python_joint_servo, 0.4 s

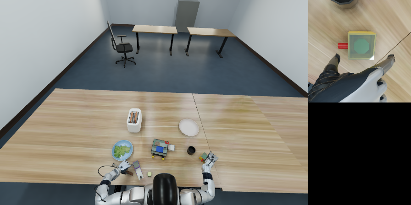R joints -18 -58 13 25 -35 33 27, 305 -428 82, 6 -2 -100, 71 -70 6, 86, tips 17 49 137, 21 156 125, -5 80 89, -20 82 88, -33 86 82. L joints 18 82 -17 8 35 -38 20, 181 251 60, -7 -24 -97, 86 -51 6, 58, tips -9 65 135, -12 139 131, 7 81 87, 20 83 85, 34 87 79. Camera -50 65 1147, 68 1 -74, 6 -100 3
right.servo_j([-0.309, -1.015, 0.228, 0.431, -0.614, 0.577, 0.469])
right.gripper.move(0.086)
right.move_thumb(0.017, 0.049, 0.137)
right.move_index(0.021, 0.156, 0.125)
right.move_middle(-0.005, 0.080, 0.089)
right.move_ring(-0.020, 0.082, 0.088)
right.move_little(-0.033, 0.086, 0.082)
left.servo_j([0.321, 1.433, -0.289, 0.134, 0.604, -0.666, 0.356])
left.gripper.move(0.058)
left.move_thumb(-0.009, 0.065, 0.135)
left.move_index(-0.012, 0.139, 0.131)
left.move_middle(0.007, 0.081, 0.087)
left.move_ring(0.020, 0.083, 0.085)
left.move_little(0.034, 0.087, 0.079)

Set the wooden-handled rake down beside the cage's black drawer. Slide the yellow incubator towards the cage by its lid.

right.servo_j([-0.311, -1.018, 0.247, 0.432, -0.645, 0.585, 0.480])
right.gripper.move(0.088)
right.move_index(0.021, 0.156, 0.126)
left.servo_j([0.483, 1.444, -0.231, 0.105, 0.482, -0.561, 0.395])
left.gripper.move(0.050)
left.move_thumb(-0.008, 0.066, 0.135)
left.move_index(-0.010, 0.136, 0.132)
